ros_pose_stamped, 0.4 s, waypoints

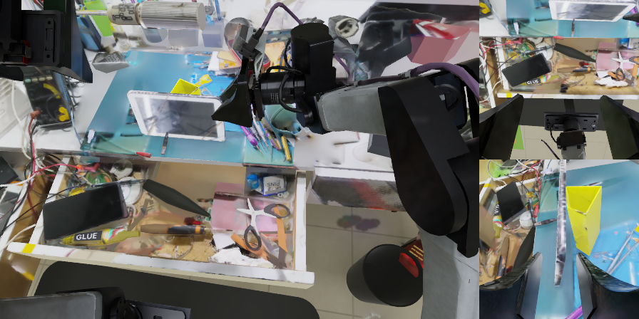R 396 121 93, -4 99 -12, 98 1 -22, 39. L 273 277 316, 48 1 -88, 2 -100 0, 87. Camera 52 4 566, 44 12 -89, 13 -99 -7
right_pose: {position: {x: 0.3957, y: 0.1210, z: 0.0928}, orientation: {x: -0.575, y: -0.481, z: -0.404, w: 0.524}}
right_gripper: {position: 0.0388}
left_pose: {position: {x: 0.2729, y: 0.2769, z: 0.3160}, orientation: {x: -0.968, y: -0.011, z: -0.249, w: 0.003}}
left_gripper: {position: 0.0870}

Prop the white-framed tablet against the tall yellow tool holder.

right_pose: {position: {x: 0.3744, y: 0.0674, z: 0.1320}, orientation: {x: -0.590, y: -0.476, z: -0.396, w: 0.518}}
right_gripper: {position: 0.0397}
left_pose: {position: {x: 0.2728, y: 0.2768, z: 0.3160}, orientation: {x: -0.968, y: -0.011, z: -0.250, w: 0.003}}
